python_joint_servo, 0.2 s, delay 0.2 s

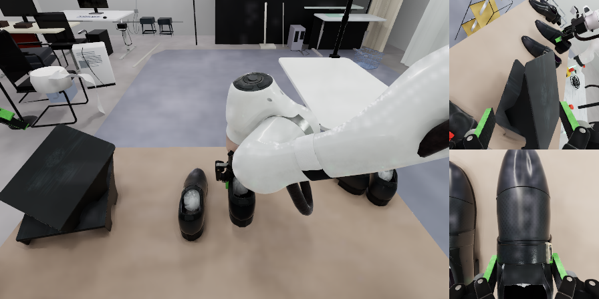R joints 65 3 -23 -124 -10 136 51, 449 -35 106, 20 -1 -98, 0 -100 1, 73. L joints 41 40 -3 -59 -49 60 71, 580 598 240, -6 -89 -46, -60 -34 72, 88. Camera -5 26 597, 78 -2 -62, -3 -100 1
right.servo_j([1.131, 0.056, -0.396, -2.160, -0.178, 2.367, 0.894])
right.gripper.move(0.073)
left.servo_j([0.714, 0.698, -0.053, -1.038, -0.847, 1.055, 1.233])
left.gripper.move(0.088)

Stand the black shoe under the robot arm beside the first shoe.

right.servo_j([1.142, 0.189, -0.363, -2.086, -0.129, 2.413, 0.933])
right.gripper.move(0.034)
left.gripper.move(0.087)
